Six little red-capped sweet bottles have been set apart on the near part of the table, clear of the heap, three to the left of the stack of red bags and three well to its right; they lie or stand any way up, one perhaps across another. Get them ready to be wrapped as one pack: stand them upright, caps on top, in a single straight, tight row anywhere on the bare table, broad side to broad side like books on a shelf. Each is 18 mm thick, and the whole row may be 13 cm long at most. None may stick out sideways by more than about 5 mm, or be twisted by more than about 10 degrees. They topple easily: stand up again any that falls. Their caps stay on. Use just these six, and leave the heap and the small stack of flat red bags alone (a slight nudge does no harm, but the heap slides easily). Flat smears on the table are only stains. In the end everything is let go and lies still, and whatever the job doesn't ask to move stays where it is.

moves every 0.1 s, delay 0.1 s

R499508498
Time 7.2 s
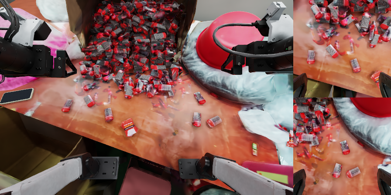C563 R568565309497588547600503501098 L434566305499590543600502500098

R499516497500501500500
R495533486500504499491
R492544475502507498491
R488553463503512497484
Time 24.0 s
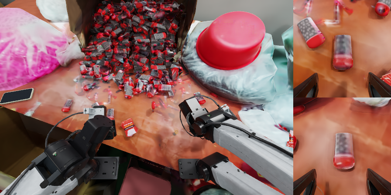C563 R575627285562572530542501409069 L454626282491578561599502511068

R515514503 L499519514498500500500
R518519503498498499500 L498528515496500500500
R515521502496497499500 L498530511494501501500
R511521499493495499500 L499528506494502501500
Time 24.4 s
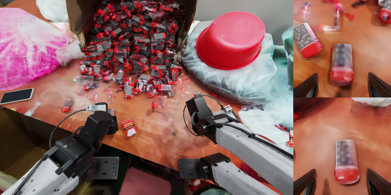C563 R580631288563570532539507408069 L454631288490577563599501514068

R505516499494495500500 L501520503496503500500
R501512499495496501500 L501514502497502499500
R498507500496497501500 L501508500497502499500
R498505500498498502500 L501505500497501499500
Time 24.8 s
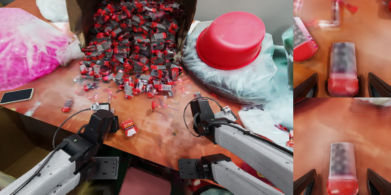C563 R583636288564570530541502409069 L453637290490578561599503513068

R497503500 L502503500
R497502500 L502502500
R497502501 L502501500
R497501501 L502501501
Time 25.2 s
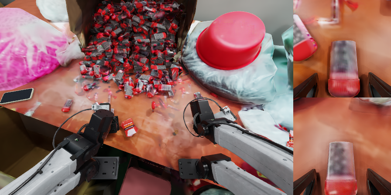C563 R583637287564571530542501409069 L453638290489579560599504512068

R497501501
R498500501
hold
hold
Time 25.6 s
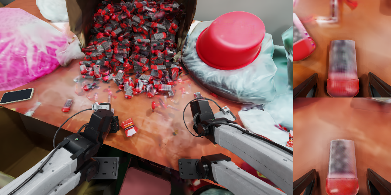C563 R582637287563572530542501409069 L454638290491580559599503512068

hold
hold
hold
L500499501501500500460
L500499501501500500460
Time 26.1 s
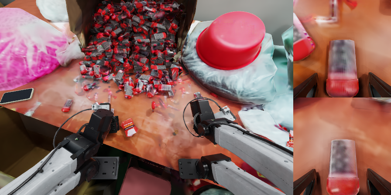C563 R582637288562572531542502409069 L454638290491580559599502512058

L500499500501500500481
L500499500500500500490
L500499500500500500490
L500500500500500500490
L501492500500499499490
L501485500499498498490
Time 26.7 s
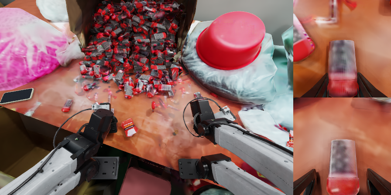C563 R582637288562572531542502409069 L454638290491580559599503512038

L511475504492491490490
L522465512487484482490
L532465519484476473490
L536476517480471469490
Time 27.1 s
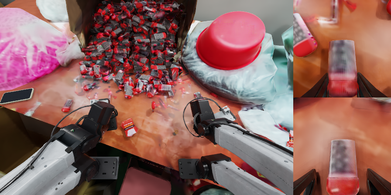C563 R582637288562572531542502409069 L456631290492587548598499519038

L537486512477469466490
L539489511475468465490
L540487511475468465490
L541487511475469465490
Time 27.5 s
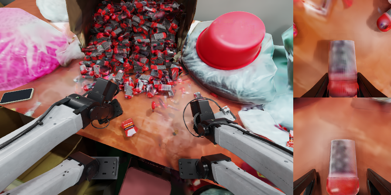C563 R582637288562572530542502409069 L465627294506597523585482550038

L542487510474469465490
L542487509473469465490
L543486509471469465490
L544484509470469465490
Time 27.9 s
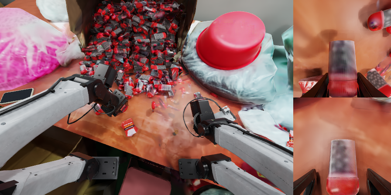C563 R582637288562572530542502409069 L475625299533594505558476578038

L546483510470469465490
L547483510469469466490
L548487511471472469490
L547491509472475472490
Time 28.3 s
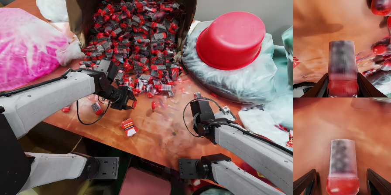C563 R582637288562572530542502409069 L487623303560580497525484595038

L539497502477482479490
L530503492480489486490
L519507485483494492490
L512506487486497495490
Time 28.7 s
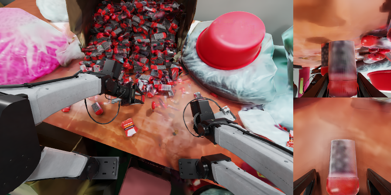C563 R582637288562572530542502409069 L497621308575566500505493600038

L508504489490499497490
L507503490492500497490
L507502491494500497490
L507502491494501498490
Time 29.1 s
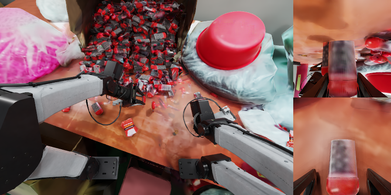C563 R582637288562572530542502409069 L498622308576565499503498600038

L505502492495501498490
L503502495496500499490
L501501496
L500501497
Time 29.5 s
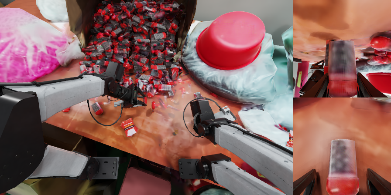C563 R582637288562572530542502409069 L500622306577563496503502600038

L500501498
hold
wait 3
L501502499
L504503497501500501490
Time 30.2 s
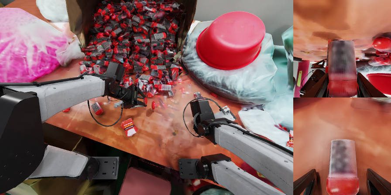C563 R582637288562572530542502409069 L500623305577563495503504600038

L508506495502500502490
L511507496503500503490
L508507497503499503490
L506507500503498503490
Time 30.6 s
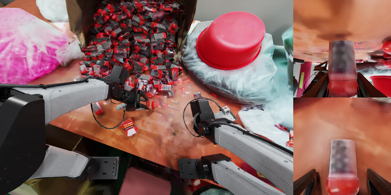C563 R582637288562572530542502409069 L503625302577564494505504600038

L502505502502498503490
L501503504502498502490
L500502505503498502490
L499501505503499501490
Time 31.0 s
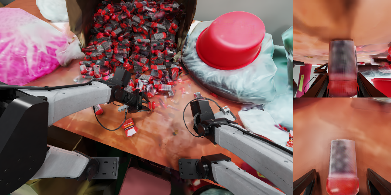C563 R582637288562572530542502409069 L504627301576565494505504600038

L499501504
L499500504
L499500504
L499500504
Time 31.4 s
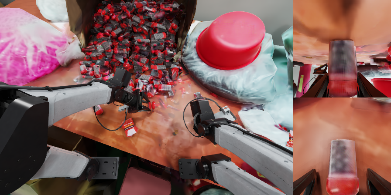C563 R582637288562572530542502409069 L505627301576565495504503600038

L499500503
L499500503
L499500502
L499500502
L499500502
L499500502
L499500502
hold
L498499502500500503490
L498497503500500505490
L498498505501501504490
